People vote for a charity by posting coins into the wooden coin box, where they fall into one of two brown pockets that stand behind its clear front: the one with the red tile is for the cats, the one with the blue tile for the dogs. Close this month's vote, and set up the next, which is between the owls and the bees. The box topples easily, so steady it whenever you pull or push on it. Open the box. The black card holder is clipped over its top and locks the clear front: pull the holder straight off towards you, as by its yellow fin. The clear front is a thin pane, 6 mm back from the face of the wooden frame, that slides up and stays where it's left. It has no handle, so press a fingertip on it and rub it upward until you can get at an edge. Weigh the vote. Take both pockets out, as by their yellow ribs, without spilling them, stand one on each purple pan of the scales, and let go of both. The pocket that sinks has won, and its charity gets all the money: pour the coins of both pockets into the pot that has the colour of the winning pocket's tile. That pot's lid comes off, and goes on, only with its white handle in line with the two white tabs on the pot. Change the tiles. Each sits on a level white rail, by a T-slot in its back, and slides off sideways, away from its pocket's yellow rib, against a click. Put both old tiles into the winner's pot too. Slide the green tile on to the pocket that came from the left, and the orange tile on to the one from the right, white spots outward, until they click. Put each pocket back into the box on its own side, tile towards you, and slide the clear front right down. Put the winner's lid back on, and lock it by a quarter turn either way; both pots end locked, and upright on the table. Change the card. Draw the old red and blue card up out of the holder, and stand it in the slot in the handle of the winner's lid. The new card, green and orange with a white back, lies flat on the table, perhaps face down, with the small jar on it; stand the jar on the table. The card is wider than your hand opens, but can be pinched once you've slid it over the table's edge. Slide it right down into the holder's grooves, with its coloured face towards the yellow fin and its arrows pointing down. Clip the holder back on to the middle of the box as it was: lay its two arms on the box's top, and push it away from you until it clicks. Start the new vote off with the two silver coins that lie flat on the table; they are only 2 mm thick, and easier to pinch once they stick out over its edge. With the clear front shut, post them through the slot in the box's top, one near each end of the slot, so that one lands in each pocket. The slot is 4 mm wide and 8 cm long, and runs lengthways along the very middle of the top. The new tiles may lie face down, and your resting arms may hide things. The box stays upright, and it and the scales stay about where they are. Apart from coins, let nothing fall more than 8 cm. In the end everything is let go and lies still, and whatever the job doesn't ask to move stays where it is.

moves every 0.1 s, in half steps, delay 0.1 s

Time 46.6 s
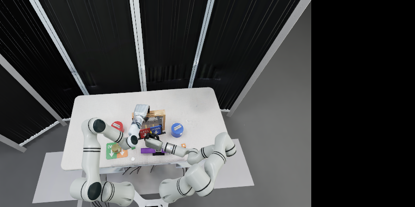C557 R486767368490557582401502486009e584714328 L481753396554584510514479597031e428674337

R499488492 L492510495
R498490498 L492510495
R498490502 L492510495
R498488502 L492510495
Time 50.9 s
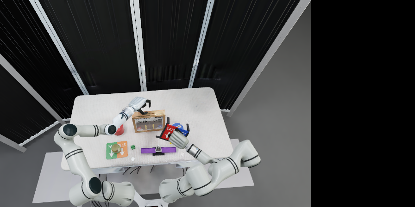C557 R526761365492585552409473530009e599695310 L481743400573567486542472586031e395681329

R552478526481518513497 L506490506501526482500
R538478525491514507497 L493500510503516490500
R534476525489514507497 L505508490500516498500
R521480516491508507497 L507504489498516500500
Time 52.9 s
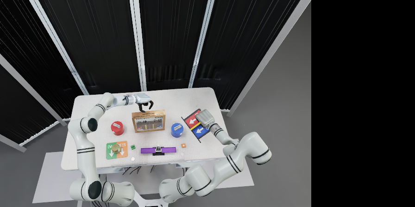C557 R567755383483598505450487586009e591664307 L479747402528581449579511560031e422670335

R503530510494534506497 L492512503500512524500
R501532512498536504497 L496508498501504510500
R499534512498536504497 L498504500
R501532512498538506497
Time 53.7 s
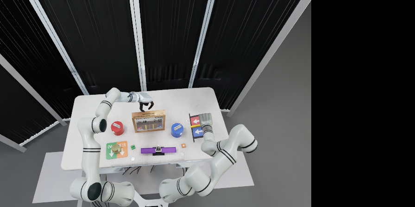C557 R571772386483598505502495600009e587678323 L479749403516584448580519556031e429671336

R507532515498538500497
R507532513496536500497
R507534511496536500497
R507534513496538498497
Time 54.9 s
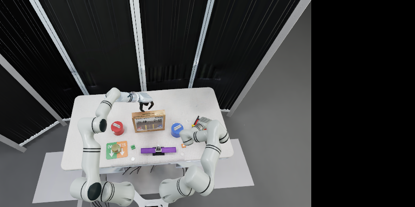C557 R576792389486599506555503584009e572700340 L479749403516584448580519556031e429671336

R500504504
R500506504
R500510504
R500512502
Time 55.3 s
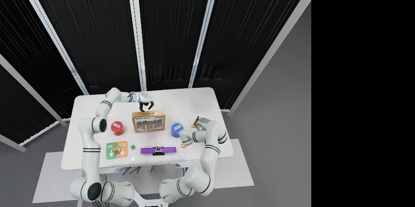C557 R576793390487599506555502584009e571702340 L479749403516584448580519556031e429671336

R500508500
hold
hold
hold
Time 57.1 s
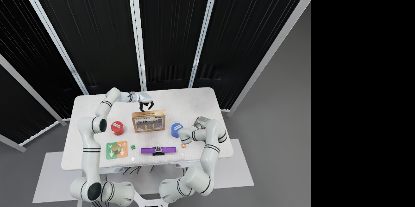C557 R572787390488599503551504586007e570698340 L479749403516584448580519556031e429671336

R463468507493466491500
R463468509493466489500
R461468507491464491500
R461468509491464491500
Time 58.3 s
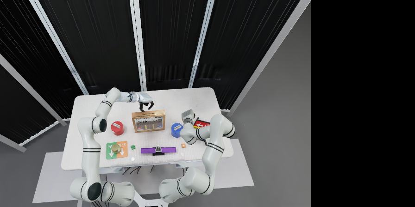C557 R549774391514598484479519596000e572678337 L479749403516584448580519556031e429671336

R472484502511464493500
R478488500513464493500
R480490500513464491500
R478490500515464491500
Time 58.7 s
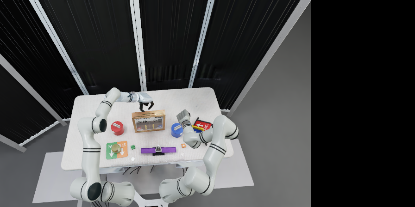C557 R544773390522598495456514589000e575678334 L479749403516584448580519556031e429671336

R476490500515464493500
R476490500515464493500
R476490500515464491500
R478490500515464491500
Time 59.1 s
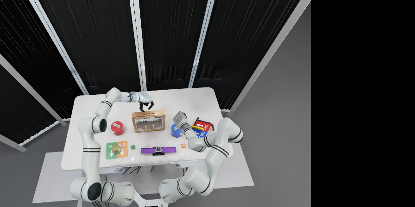C557 R538772389526596510435509575000e580681332 L479749403516584448580519556031e429671336

R478490500515464493500
R480488500515464493500
R478488500515464491500
R478490500515464491500
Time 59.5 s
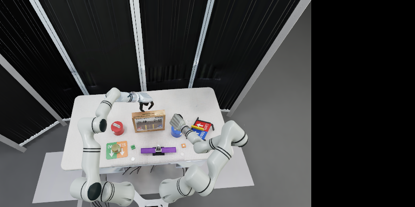C557 R533771388525593525418507557000e584682328 L479749403516584448580519556031e429671336

R478490500515464493500
R478490500517464491500
R474490500517464491500
R470492498515464491500
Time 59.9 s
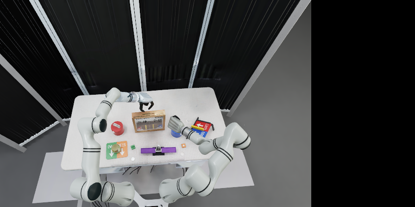C557 R528770387521589540407507535000e586683327 L479749403516584448580519556031e429671336

R454500500519466489500
R434508503523470490500
R448506502516480497500
R448504504514486499500
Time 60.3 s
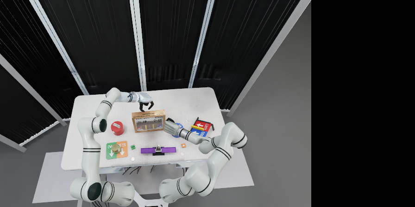C557 R519772387518583553402510517000e584688330 L479749403516584448580519556031e429671336

R437508507520484496500
R428512502518482495500
R430514503518484495500
R425512504519482493500
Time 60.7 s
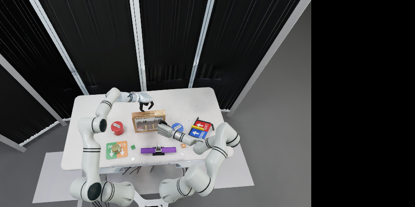C557 R506775388515574566401513508000e580697334 L479749403516584448580519556031e429671336

R428514502518482495500
R429512505520482496500
R430512503520482496500
R434508503518484495500
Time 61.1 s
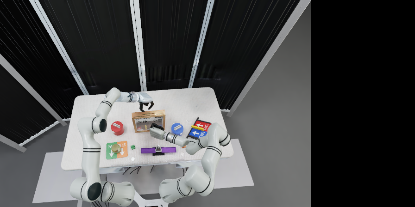C557 R493779388509564576402517498000e573705338 L479749403516584448580519556031e429671336

R456502503510490497500
R464500503510492499500
R465502505512492497500
R464502501510490499500
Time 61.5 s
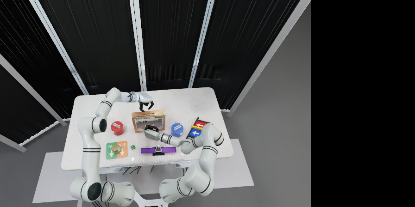C557 R485782388506558581402521493000e567710340 L479749403516584448580519556031e429671336

R470498504508492499500
R476498504508494499500
R480498502508496499500
R482496503506496498500
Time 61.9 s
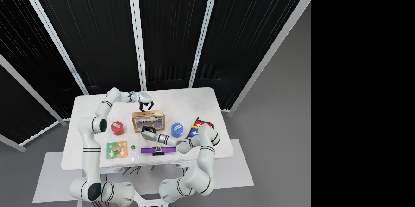C557 R480783388504554584403523490000e564712341 L479749403516584448580519556031e429671336

R482496503506496500500
R484496505506496500500
R484496503506496500500
R490494503
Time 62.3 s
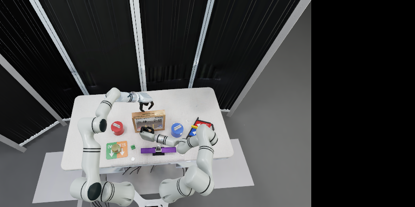C557 R478784388503553585404524488000e562713341 L479749403516584448580519556031e429671336

R494492502
R496492502
R496492504
R496492502
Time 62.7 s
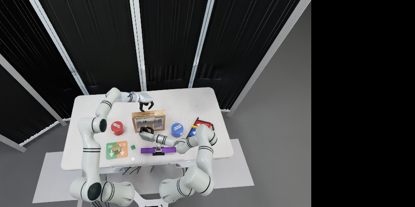C557 R477784388502552585404524488000e562714342 L479749403516584448580519556031e429671336

R498492504
R498492504
R498492502
R498492502
R498492504
R498492504
R498492504
R498492504
R498492504
R498494502
R498496502
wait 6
L500512498500504500500
L500526498500506498500
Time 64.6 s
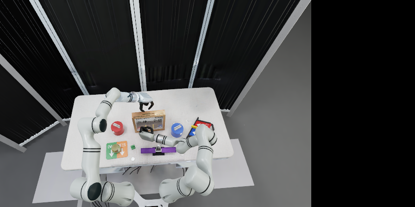C557 R477783389502552586404523488000e562714342 L479749403516584449581519556031e429672336

L500524496
L500518496
L502514498
L500518498
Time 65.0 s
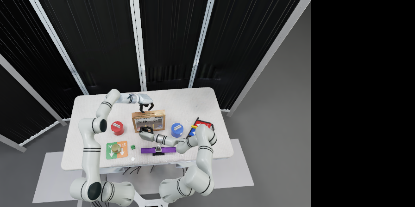C557 R477783389502552586404523488000e562714342 L478753403515584448582519554031e428674337

L498518496
L496518494
L495522488
L495522486
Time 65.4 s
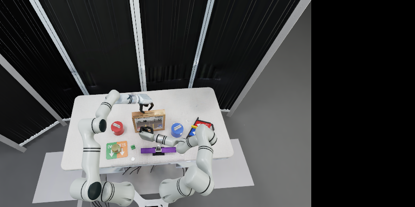C557 R477783389502552586404523488000e562714342 L478753404517585450582517555031e428675337

L491528483496502504500
L489532481496502504500
L489534481494502504500
L489534481494502504500
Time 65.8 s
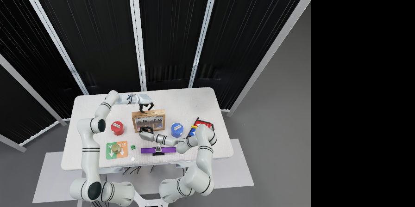C557 R477783389502552586404523488000e562714342 L478753404518585451582515556031e427674337

L490534479494502506500
L490534479494502506500
L490534477494504506500
L490534477494504506500
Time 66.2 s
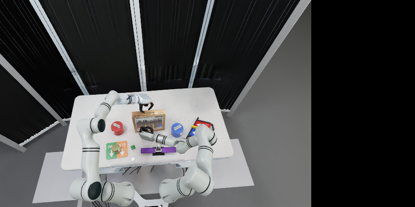C557 R477783389502552586404523488000e561714342 L478753404518585451582515556031e427674337

L490534477494504506500
L490532477494504506500
L490534477494504506500
L490534477494504506500
L490534477492502505500
R501502508 L490534477492502505500
R501504516498502498500 L490534479494504506500
R499506514 L490534479493504508500
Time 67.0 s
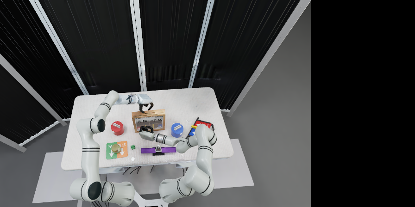C557 R477783390502552586404524489000e561714342 L478753404519585450581515556031e427674337

R497506510498502498500 L490534479493504508500
R497504510 L490534479496504506500
R497504512 L490534479496504506500
R499502512 L490532479494502506500
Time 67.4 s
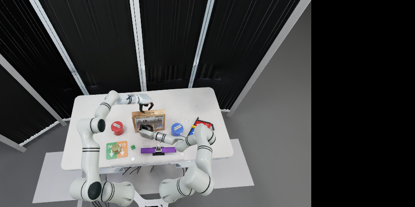C557 R477783393504552585404524490000e560713342 L478753404518585451582515556031e427674337

R497502508 L490534479492502505500
R500502506 L490534477492504505500
R500502504 L492534475494504506500
L492534473494504506500
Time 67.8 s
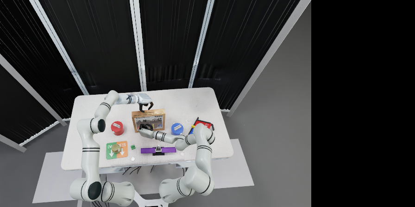C557 R476783394503552585404524489000e559713343 L478753405519585451581514557031e427675337

L492534473492504505500
L492534473491504507500
L492534473491504507500
L492534473492506505500
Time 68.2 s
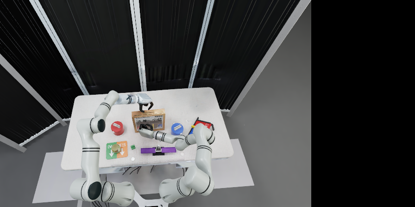C557 R476784394503552585404524489000e559713343 L478753405519585451581515557031e427674337

L492534473492506505500
L492534473494504506500
L492534473494504506500
L492534471492504505500
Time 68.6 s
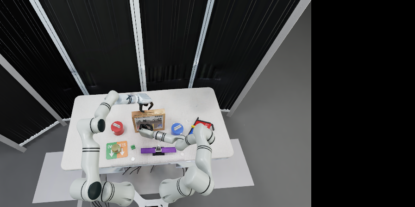C557 R476784394503552585404524489000e559713343 L478753405519585451581514557031e426674337

L493534467492504505500
R502488504 L493534467492504505500
R502472504 L492534469492506505500
R502460506 L492534471492506505500
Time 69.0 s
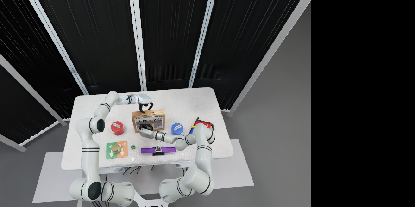C557 R476782394503553585404525489000e560711343 L478753404519585451581515557031e426673336

R501460508 L492534473492504505500
R501458510 L492534475494504506500
R501458510 L492534475494504506500
R501458510 L492534473494504506500
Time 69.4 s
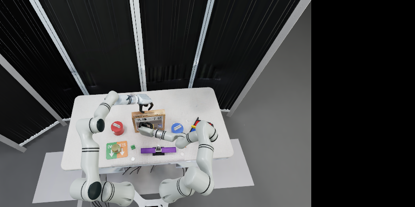C557 R476775394503553585404525488000e561705344 L478753404519585451581515556031e426673336

R501458510 L492534473492504505500
R501456510 L492534471492504505500
R501456512 L492534471491504507500
R501456512 L492534471491504507500
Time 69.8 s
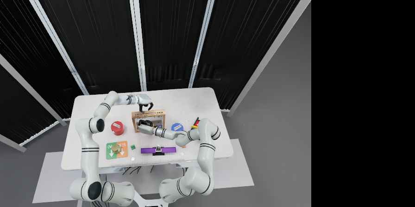C557 R476768394503553585404525488000e563699344 L478753404519585451581515557031e426673336

R501454512 L492534471494506506500
R502468504 L492534477494506506500
R502484494 L491534481492504505500
R503516488 L491534481492504505500
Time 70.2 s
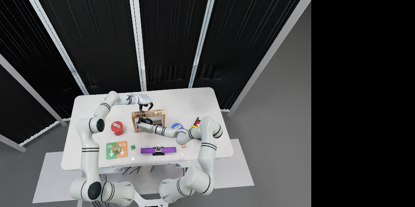C557 R476762394504552586404525489000e563697343 L478753404518585451581515556031e426673336

R505548484 L492534479494504506500
R505570490 L492534479494504506500
R502574500 L492534479494504506500
R500550500 L492534477494504506500
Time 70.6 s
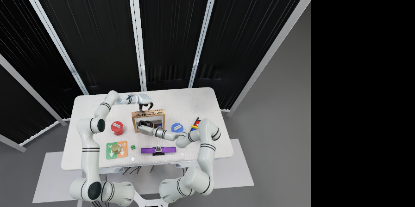C557 R477773393504552585404524490000e563703343 L478753404518585451581515556031e426674337

R498520502 L492534473494504506500
R497502512 L492534469494504506500
R499488510 L492534471492502505500
R499470508 L492534471492504505500
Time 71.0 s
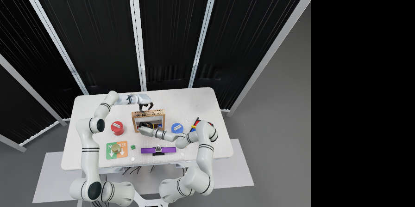C557 R476776394504553585404525489000e561705344 L478753404519585451581514557031e426673336

R497458510 L492534471492504505500
R499456510 L492534471492504505500
R499454510 L492534471492506505500
R499454512 L492534471492506505500
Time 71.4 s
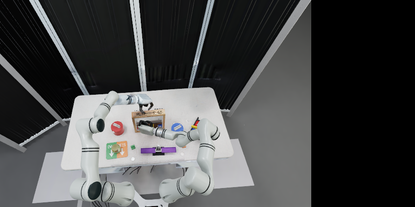C557 R476769394504553584404525488000e562700344 L478753404519585451581514557031e426673336

R499456512 L492534471492504505500
R499460512 L492534469492504505500
R499468512 L492534469492506505500
R500478504 L492534473492506505500
